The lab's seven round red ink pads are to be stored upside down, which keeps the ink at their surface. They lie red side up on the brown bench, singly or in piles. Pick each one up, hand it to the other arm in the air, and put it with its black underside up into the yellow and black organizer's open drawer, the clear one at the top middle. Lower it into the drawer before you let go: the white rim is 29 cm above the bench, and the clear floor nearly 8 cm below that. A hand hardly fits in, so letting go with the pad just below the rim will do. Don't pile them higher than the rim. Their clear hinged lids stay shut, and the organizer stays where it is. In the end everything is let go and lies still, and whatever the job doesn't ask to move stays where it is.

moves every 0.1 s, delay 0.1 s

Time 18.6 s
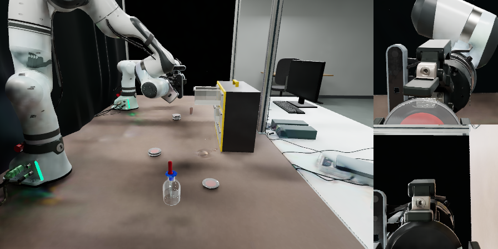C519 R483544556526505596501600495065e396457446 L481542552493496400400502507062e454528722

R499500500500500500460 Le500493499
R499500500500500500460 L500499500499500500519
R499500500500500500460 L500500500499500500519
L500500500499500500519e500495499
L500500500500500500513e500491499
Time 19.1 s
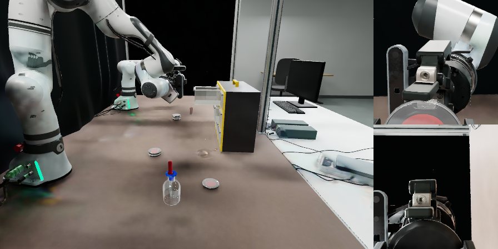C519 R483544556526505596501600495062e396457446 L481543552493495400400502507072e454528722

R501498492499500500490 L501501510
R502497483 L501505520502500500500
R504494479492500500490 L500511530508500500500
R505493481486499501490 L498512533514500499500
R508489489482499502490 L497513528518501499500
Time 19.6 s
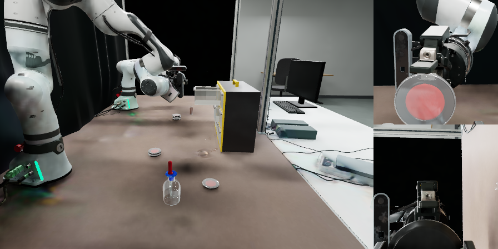C519 R484544550527509596501600491062e394455443 L482545559494499400400501506080e451521727

R510489493483500502490 L497515525519501500500
R512493495483500502490 L499518526519500500500
R512492497483500501490 L498519527519500499500
R514489498483500501490 L498520526518501499500
R513490499483500502490 L499520525518501500500
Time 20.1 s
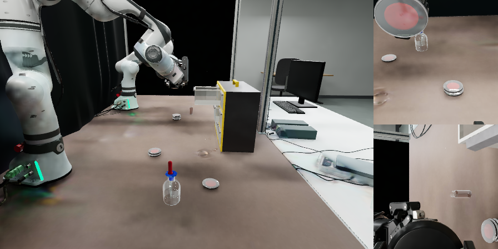C519 R490538545526541587499590457062e386452441 L482554574494537407400502507080e435482723

R514493498483500502490 L500520525518500500500
R517495497483500502490 L499520525519500499500
R517497496482500502490 L499521525519500499500
R518498495482500502490 L500520525519500500500
R518498494482501502490 L500520525518500500500
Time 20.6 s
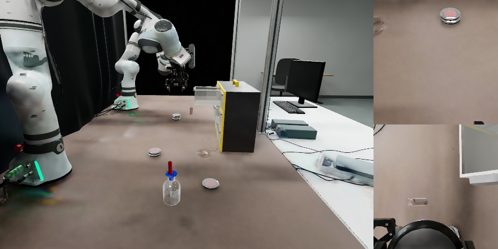C519 R498534544524567570497573432062e387453443 L482565587495566425400502508080e417461706

R517500493483500502490 L500520525518500499500
R518501492482500501490 L500520524518500499500
R518501492483500501490 L500520524519500500500
R518501492483501502490 L500519524519499500500
R517502492483501502490 L502519525518499499500
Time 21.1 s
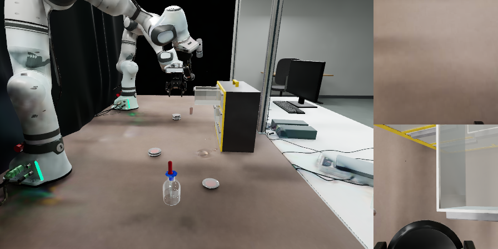C519 R506534540523585547496549413062e394456446 L481575600497588452400501509080e405454690

R518502490482501501490 L501519526518500499500
R517502491482501501490 L501520526519500499500
R517503491483501501490 L501518523518500499500
R516503492485500501490 L501515518515500500500
R511502494489500501490 L502511514510499501500
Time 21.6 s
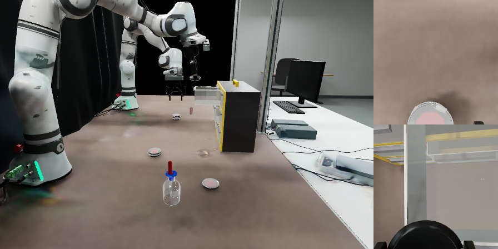C519 R514536535520596519495520402062e403462453 L481585612500599484400501509080e406455686

R509501495491501501490 L503508513508499500500
R509501494491501500490 L501508511506500500500
R509502495492501500490 L499507509506500500500
R507501497494501500490 L500505506504500501500
R506500496496500500490 L501504505
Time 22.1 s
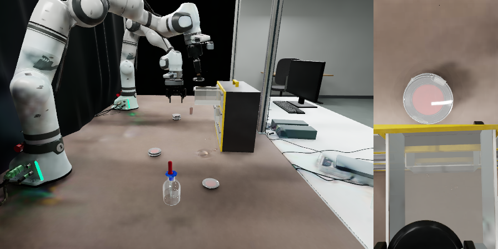C519 R518537533519598504495505400062e409467458 L482590618501600498400501508080e410456686

R506500495497500500490 L501504505501500501500
R506502495497500500490 L500505506
R506502496 L499504505
R505501497 L499504504
R503500497 L500502503
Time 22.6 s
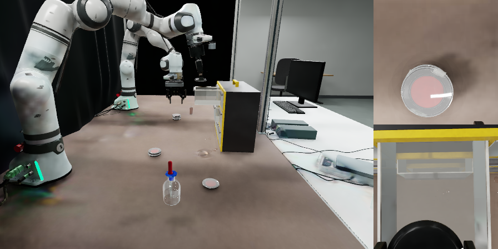C519 R521537532519598500495501400062e411470460 L482592621500600500400500508080e411457686

R501500498
hold
hold
hold
hold
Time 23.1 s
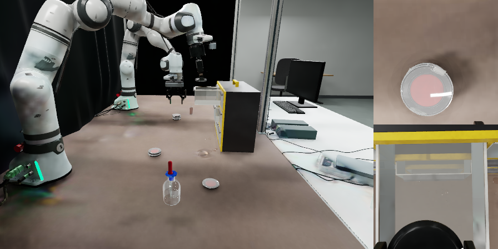C519 R521537531519598500495501400062e412470460 L482592621500600500400500509080e411457686

hold
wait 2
R504509498 L500509498
R507518497 L501518495
R509527498500501500490 L501529493
R507526499 L502530494
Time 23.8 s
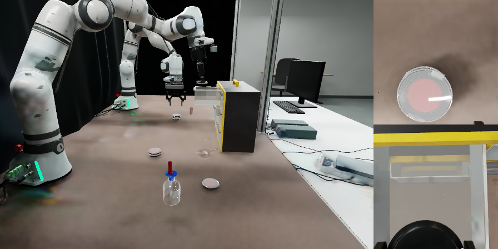C519 R523542530519598499494500400062e413471460 L481597620499600500400499509080e415458687

R503515500 L502518497
R500509500 L502513497
R499508500 L502512499
R499510500 L500517498
R499507500 L501512498
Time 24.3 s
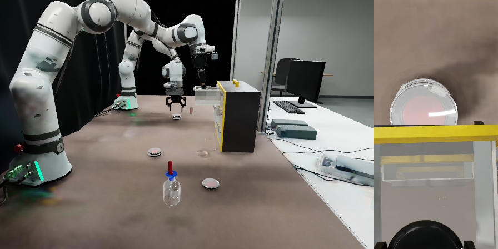C519 R524550530519598499494500400062e414473461 L482607619499600500400500509080e423463686

R500503500 L502508499
R499503500 L501506499
R499503500 L500509499
R499504500 L501509499
L502506499
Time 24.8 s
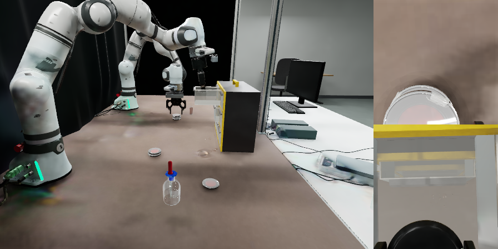C519 R524552530519598499494500400062e414473461 L482611619499600500400499509080e427466685

R499501501500500500514 L501505498501500499492
R499500501500500500508 L500506499501500499492
R499500501500500500508 L500505499500500500460
L501503499500500500460
L502501500500500500460
